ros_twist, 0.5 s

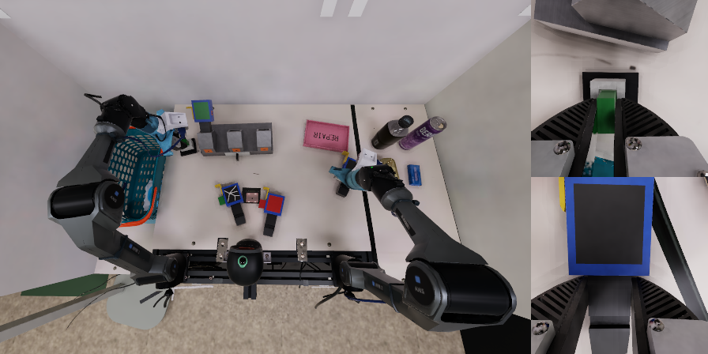R 293 -323 22, 23 -11 -97, -43 -90 0, 36. L 435 299 54, 11 -20 -97, -96 -26 -5, 14. Camera 111 -27 698, 28 1 -96, 1 -100 -1

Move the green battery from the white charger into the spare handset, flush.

right_twist: {linear: {x: 0.000, y: 0.000, z: 0.015}, angular: {x: -0.04, y: -0.05, z: 0.01}}
right_gripper: {position: 0.000}
left_twist: {linear: {x: -0.003, y: 0.002, z: 0.030}, angular: {x: 0.00, y: -0.07, z: 0.00}}
left_gripper: {position: 0.000}
